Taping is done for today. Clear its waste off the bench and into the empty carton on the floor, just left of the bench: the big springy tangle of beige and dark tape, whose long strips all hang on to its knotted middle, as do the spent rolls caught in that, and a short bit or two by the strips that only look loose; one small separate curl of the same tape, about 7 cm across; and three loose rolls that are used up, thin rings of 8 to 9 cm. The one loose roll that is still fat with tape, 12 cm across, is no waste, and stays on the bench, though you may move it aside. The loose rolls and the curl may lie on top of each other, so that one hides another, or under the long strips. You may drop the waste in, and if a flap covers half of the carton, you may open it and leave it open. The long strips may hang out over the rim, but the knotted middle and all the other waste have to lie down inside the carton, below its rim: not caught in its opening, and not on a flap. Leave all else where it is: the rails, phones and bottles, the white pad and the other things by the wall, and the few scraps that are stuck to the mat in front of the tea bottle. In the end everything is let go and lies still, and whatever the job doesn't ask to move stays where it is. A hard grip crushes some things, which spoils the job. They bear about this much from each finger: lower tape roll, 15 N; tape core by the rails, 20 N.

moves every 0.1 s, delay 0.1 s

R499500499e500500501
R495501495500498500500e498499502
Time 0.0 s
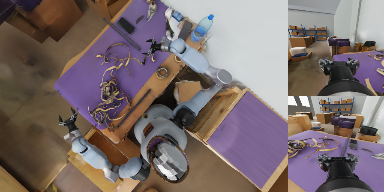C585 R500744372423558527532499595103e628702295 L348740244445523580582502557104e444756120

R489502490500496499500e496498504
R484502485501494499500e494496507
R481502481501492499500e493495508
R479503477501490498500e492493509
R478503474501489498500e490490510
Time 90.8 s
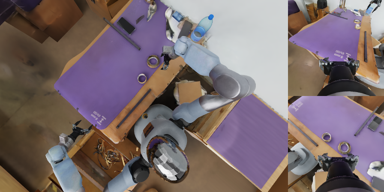C585 R535742337471596501502500600103e594620270 L387757222525580555594493468103e422682111

L531495570503509504500e480485541
L546497586505511504500e478484554
L564502593505512504500e479485563
L583506595505513502500e482487571
L599510590505513500500e487491577
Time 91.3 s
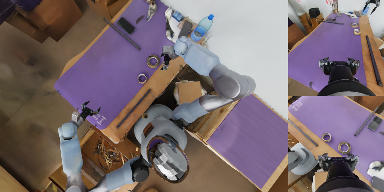C585 R535742337471596501502500600103e594620270 L413755268528576558588504452103e413675139

L610514579504512498500e493496579
L617517564503511496500e500501577
L617518549502510496500e505505572
L609517533501509496500e509507564
L594514520500507495500e511508553
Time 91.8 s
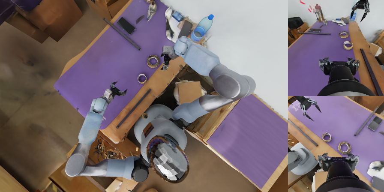C585 R535742337471596501502500600103e594620270 L463762299540571557579504439103e412674173

L570511511500505496500e510507539
L542507504500503498500e507504523
L517503500e503502509
L504500500
hold
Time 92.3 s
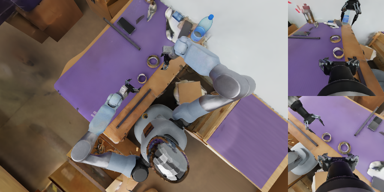C585 R535742337471596501502500600103e594620270 L488766303547569555576500435103e416677188

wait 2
L509508507
L517516514
L520520516
L518519517
L515519517
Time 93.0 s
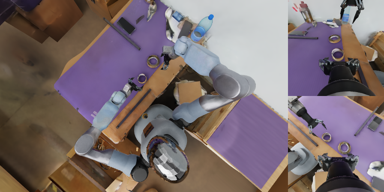C585 R535742337471596501502500600103e594620270 L495772309547569555576501435103e418682196

L513519516e506525517
L508516513e503525511
L508512510
L504505506500500500495
L501502502500500500495
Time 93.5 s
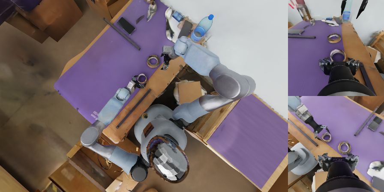C585 R535742337471596501502500600103e594620270 L500779314547569554576500435102e421690203

L498500501500500500494
L499500500500500500494
L499500501500500500494
L499500501500500500494
L499500500500500500494
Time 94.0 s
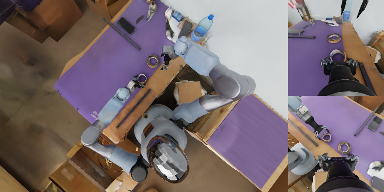C585 R535742337471596501502500600103e594620270 L500779314547569554576500435094e421690203

L500500500500500500494
L500500500500500500494
L500500500500500500494
L500500500500500500494
L500500500500500500494
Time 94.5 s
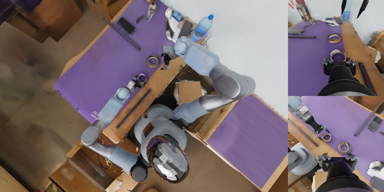C585 R535742337471596501502500600103e594620270 L500779315547569555576500435083e421690203

L500500500500500500494
L500500500500500500495
L500500500500500500495
L499492498500500500507
L497484496
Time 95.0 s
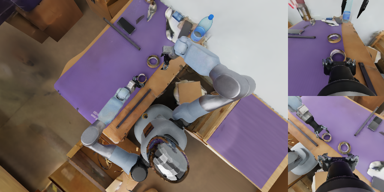C585 R535742337471596501502500600103e594620270 L500779314547570554576500435083e421689202

L484471488
L474463479e484480465
L466463475e484478458
L466467473
L467476476
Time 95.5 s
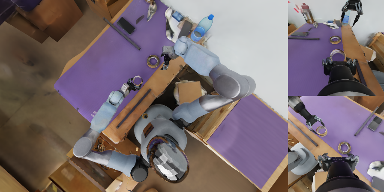C585 R535742337471596501502500600103e594620270 L489764305547569554576500435083e415681189

L470484478
L473487479
L482492487e499486483
L482491488e500485483
L477490482
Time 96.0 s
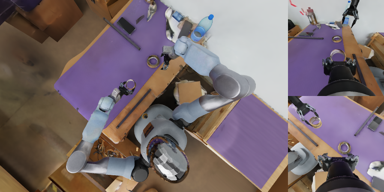C585 R535742337471596501502500600103e594620270 L476756295548569554575500434083e412674173

L472487482
L482491487
L486493490
L486494489
L485494490
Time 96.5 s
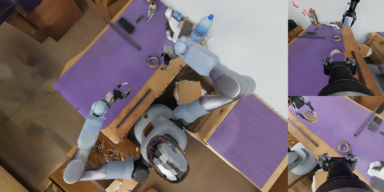C585 R535742337471596501502500600103e594620270 L466752288547569554575500434083e411671164

L489495492
L491496494
L493496495
L493497495
L493497496
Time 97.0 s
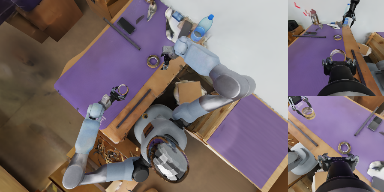C585 R535742337471596501502500600103e594620270 L461750285547569554576500434083e411670159

L493497496e502494495
L493497496e502494495
L494498497
L497499499
hold
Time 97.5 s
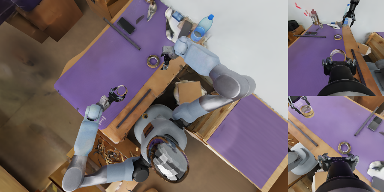C585 R535742337471596501502500600103e594620270 L460749284547569554575500434083e412668157

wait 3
L495501499e500499498
L486503497499498500500e501498496
L472506495499495500500e502495491
L459508491499492499500e503493487
L446511485498490499500e503492483
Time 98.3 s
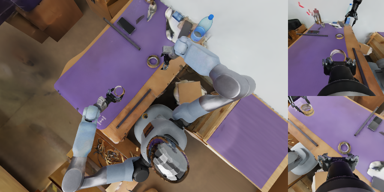C585 R535742337471596501502500600103e594620270 L450751281545569556579499439083e413666154

L434512479498488499500e504491480
L424511472498487498500e506490477
L415511463498485498500e507491475
L408510454499483499500e508491471
L406509443500483500500e509492469
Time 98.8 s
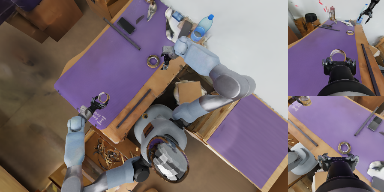C585 R535742337471596501502500600103e594620270 L417756268535570563590494456083e415663144

L407508433500482500500e511493469
L408507423501481501500e512495468
L414507413501482501500e512497467
L422508404501483501500e512500468
L431508399501483502500e513502469
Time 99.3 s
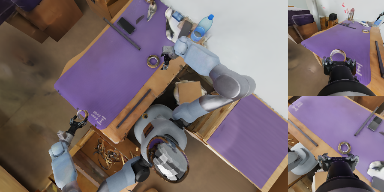C585 R535742337471596501502500600103e594620270 L373759230515568572599495485083e420660127

L442510396500484502500e513504469
L455511395500486502500e513507471
L466513397500487502500e512508473
L476515400499488502500e511509475
L486516407498490502500e511510478
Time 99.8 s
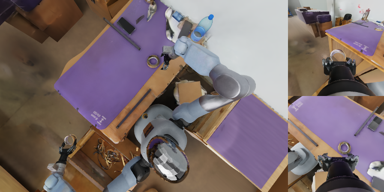C585 R535742337471596501502500600103e594620270 L349765179495566575600497509083e427663113

L493516415498492501500e509511480
L499515426498494501500e508512483
L503515435498495501500e507510486
L505513447498496501500e506509489
L506512457498497500500e505507491
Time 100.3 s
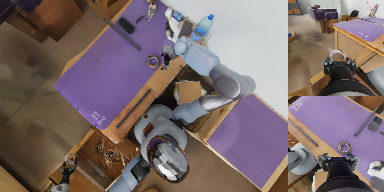C585 R535742337471596501502500600103e594620270 L349773141485568572598500520083e431669104

L505508470e504505494
L502504482499499500500e502502496
L500501493e502499498
hold
hold
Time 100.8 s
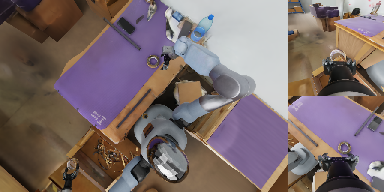C585 R535742337471596501502500600103e594620270 L350776130484569570597500522083e432671101

hold
hold
L500494500500499500521
L500488500500500500521
L500490500499500500516
L499496500499500500505
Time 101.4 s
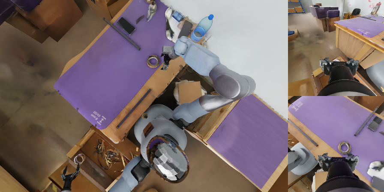C585 R535742337471596501502500600103e594620270 L350773130483570570597500523103e432669102

hold
hold
hold
hold
hold
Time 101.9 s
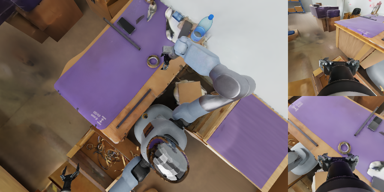C585 R535742337471596501502500600103e594620270 L350773130484570570597500523103e432668102

hold
hold
hold
hold
hold
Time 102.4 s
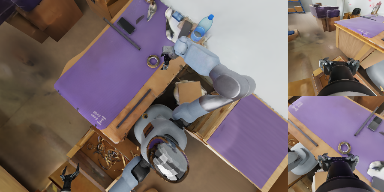C585 R535742337471596501502500600103e594620270 L350773130484570570597500523103e432668102

hold
hold
hold
hold
hold
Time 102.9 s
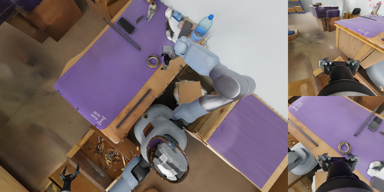C585 R535742337471596501502500600103e594620270 L350773130484570570597500523103e432668102

done
